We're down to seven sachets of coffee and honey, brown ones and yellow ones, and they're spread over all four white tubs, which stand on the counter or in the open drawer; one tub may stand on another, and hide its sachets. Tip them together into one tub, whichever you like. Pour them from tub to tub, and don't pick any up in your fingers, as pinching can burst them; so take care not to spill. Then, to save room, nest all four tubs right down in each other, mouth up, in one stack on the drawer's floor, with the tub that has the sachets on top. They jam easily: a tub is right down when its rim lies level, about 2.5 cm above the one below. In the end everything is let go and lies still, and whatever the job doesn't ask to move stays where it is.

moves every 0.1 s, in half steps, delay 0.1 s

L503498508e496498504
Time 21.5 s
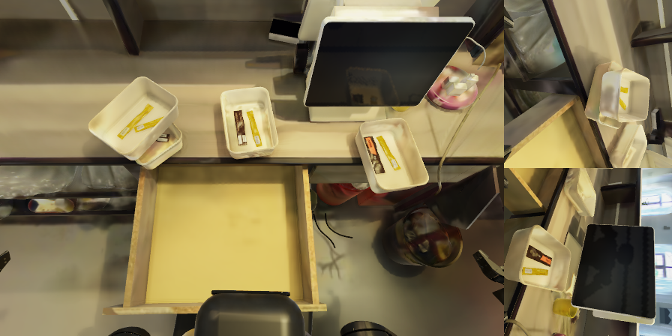C568 R635663284453528583587500549104e615698197 L368666280538558572588500453105e381676185

L515496527502506500500e490492517
L531492555502514500500e479482534
L548488580502518500500e471470551
L566486598502520500500e466460566
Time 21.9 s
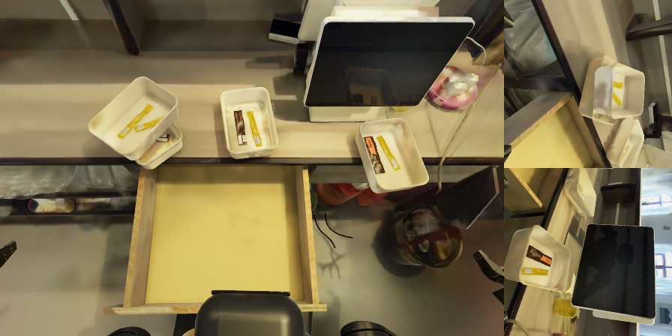C568 R635663284453528583587500549104e615698197 L373665288543557570585500448105e378674190

L581486609500522500500e467450577
L597486615498524500500e468438589
L611490614494522501500e475428597
L619496609492518503500e485420600
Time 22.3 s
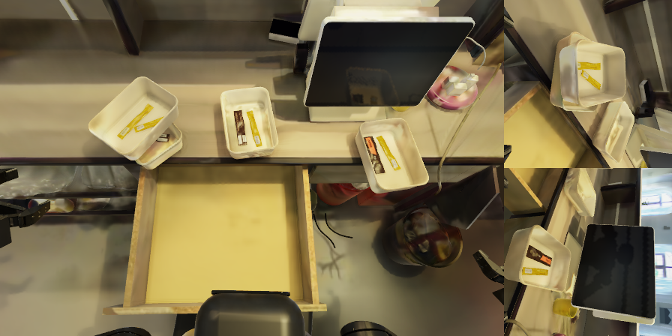C568 R635663284453528583587500549104e615698197 L394661314554558561575500434105e372660209

L622502601490516505500e498414601
L619508589487510507500e509408598
L610518578485504509500e521406594
L597522567485498513500e532404583
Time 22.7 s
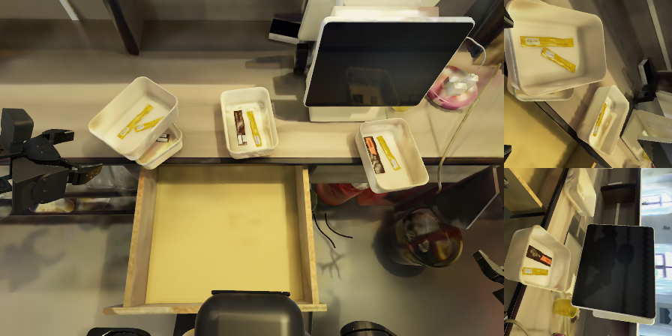C568 R635663284453528583587500549104e615698197 L417661331556563553569499428105e372644226

L578524559486492517500e541406574
L561526550488488519500e549412566
L544526544490486519500e551420553
L528522536492484519500e553430545
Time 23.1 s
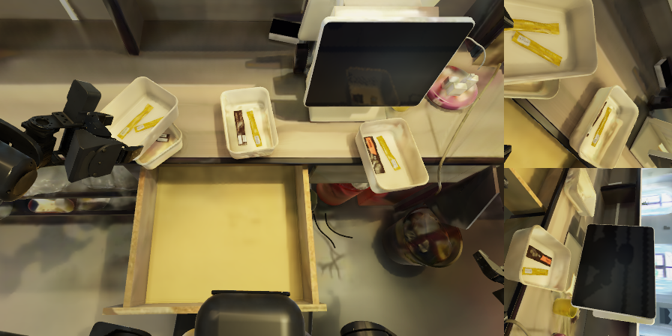C568 R635663284453528583587500549104e615698197 L434666344543575550574502433105e382624242

L515516531494484519500e550442535
L506512524496486517500e543454528
L502506518497488514500e534466519
L497504510499492508500e521480510
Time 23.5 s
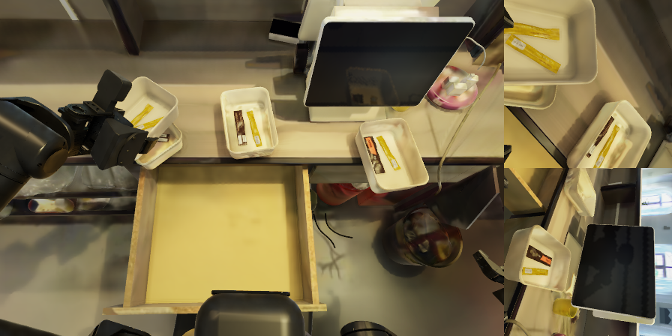C568 R635663284453528583587500549104e615698197 L437669349529581551580509441105e390614248

L496502504e508492503
L496502502
hold
hold
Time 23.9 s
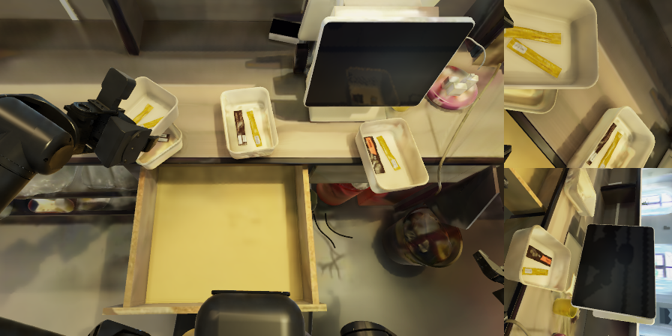C568 R635663284453528583587500549104e615698197 L437669349527582551581509442105e392613249

hold
L500512500500500500480
L500524502500500500480
L502534500498500500460
L500536498498500500460
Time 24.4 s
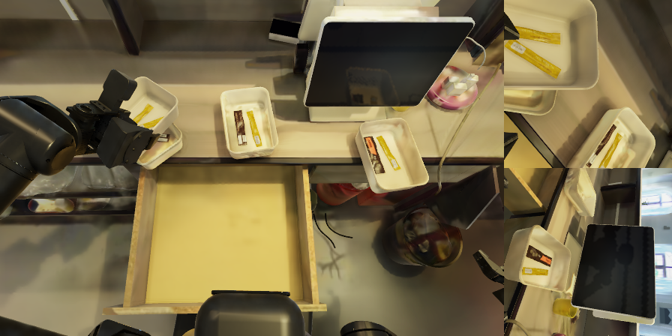C568 R635663284453528583587500549104e615698197 L437671350527581552581510442084e391613250

L502534498500500500468
L500534498500500500484
L502534498498502500488
L500534498498502500492
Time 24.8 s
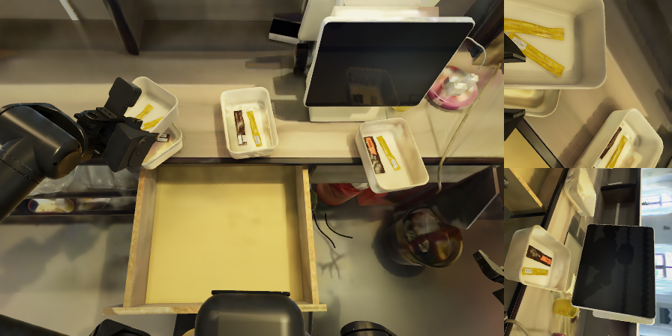C568 R635663284453528583587500549104e615698197 L437678350527581552581510442045e390616250

L502522498498500500460
L500510498500500500460
L502504498500500500470
L502504498500500500490
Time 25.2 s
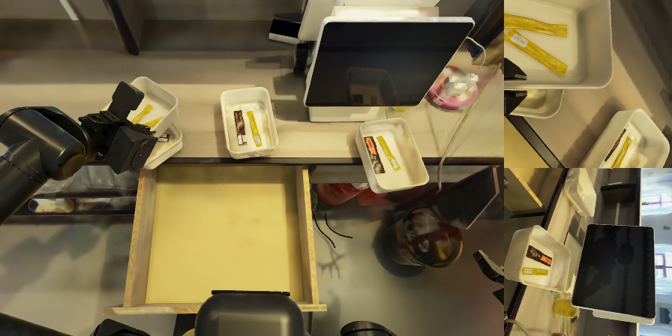C568 R635663284453528583587500549104e615698197 L437680350527581552581510442007e390617251

L502504498
L502502498
hold
L500492496
L499482494
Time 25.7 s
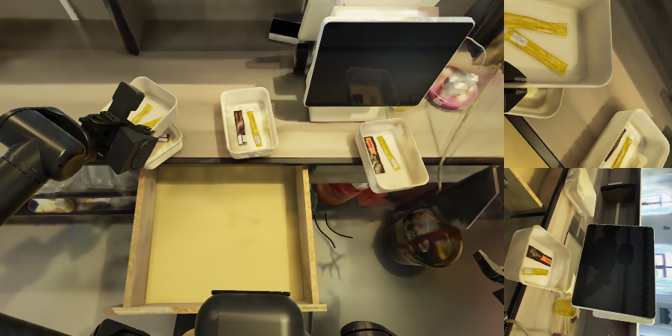C568 R635663284453528583587500549104e615698197 L437680350527581552581510442004e390617250

L501458470
L503436451
L504428437
L503432429
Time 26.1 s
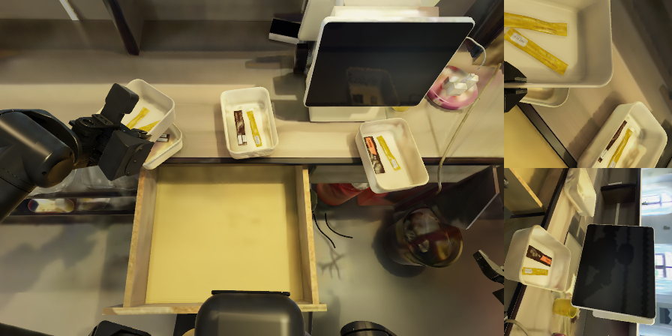C568 R635663284453528583587500549104e615698197 L437673342527582551581509442004e388615245

L503436425
L503436427
L503452449
L503468472
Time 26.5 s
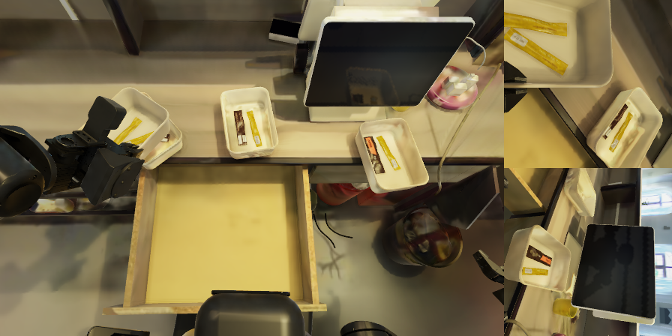C568 R635663284453528583587500549104e615698197 L438661326527582551581509442004e384615235

L501486488
L500492498
L498496502
L498496502
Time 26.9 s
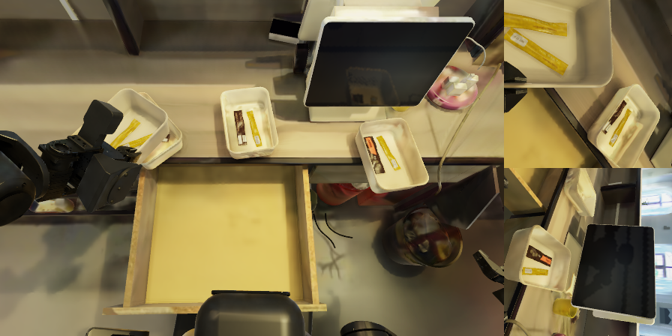C568 R635663284453528583587500549104e615698197 L438659325527582551581510442004e383614234

L500494502
L500496500
L500496500
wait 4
L506498503e502498504
L523494514502502496496e505498512
L551492527505504489496e510496523
L578488537508506483496e513496533
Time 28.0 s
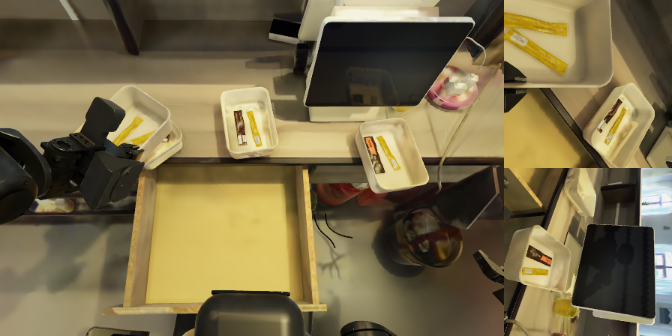C568 R635663284453528583587500549104e615698197 L443657328530579553581508441004e385614237

L599484545508506479496e518498544
L619480549507506473496e523502556
L636476551509506467496e526508564
L645474550506504461496e529516572
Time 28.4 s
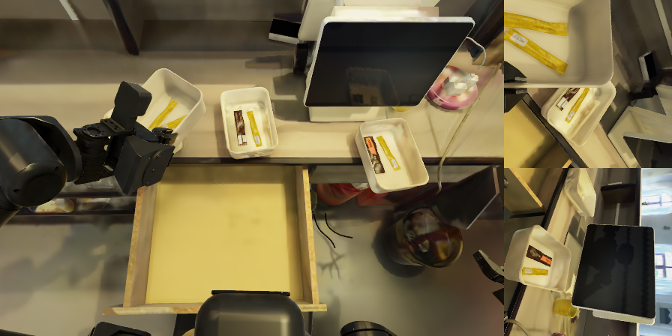C568 R635663284453528583587500549104e615698197 L467652338547568557579497438004e389615247

L651472550502500456496e534526577
L649470548497496450496e536536581
L641470545491492447496e538546579
L625472546484488443496e540556577
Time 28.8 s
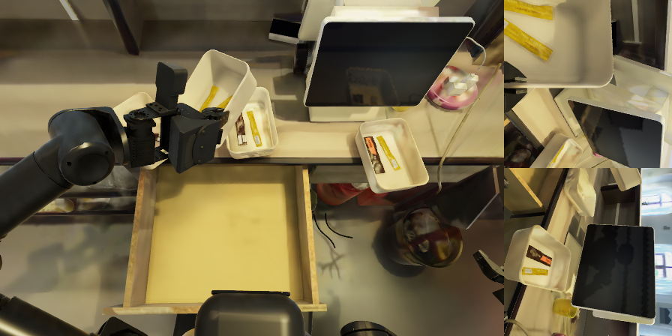C568 R635663284453528583587500549104e615698197 L493646346564551558576473440004e395620260

L607476548480484442496e539566573
L585486552475478444496e538574565
L565498552467476447496e540578558
L545510552463476449496e537580547
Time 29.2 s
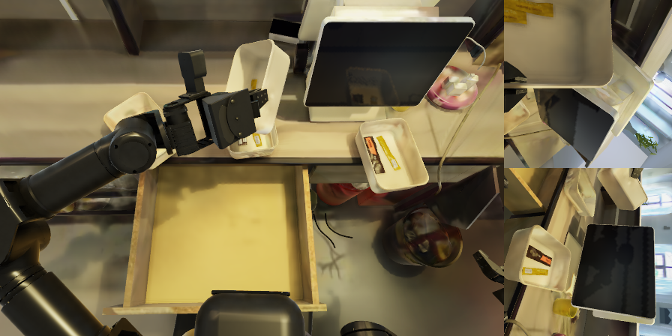C568 R635663284453528583587500549104e615698197 L515641358572531562562432461004e404635275

L525522552463476453496e532578537
L513536547462476461496e529574527
L504542540465478467496e526566522
L501538532469482473496e521554514
